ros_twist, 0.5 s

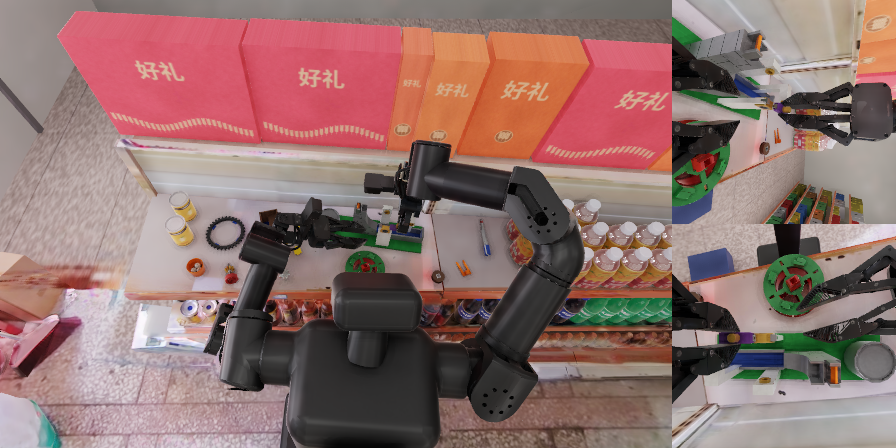R 433 -108 125, 0 1 -100, 100 -9 0, 15. L 416 5 89, 16 -92 -34, -98 -17 0, 32. Camera -167 46 1088, 53 3 -85, 8 -100 1

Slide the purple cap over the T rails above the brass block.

right_twist: {linear: {x: 0.002, y: 0.018, z: 0.001}, angular: {x: -0.01, y: 0.00, z: 0.00}}
right_gripper: {position: 0.000}
left_twist: {linear: {x: 0.000, y: 0.000, z: 0.000}, angular: {x: 0.00, y: 0.00, z: 0.00}}
left_gripper: {position: 0.031}
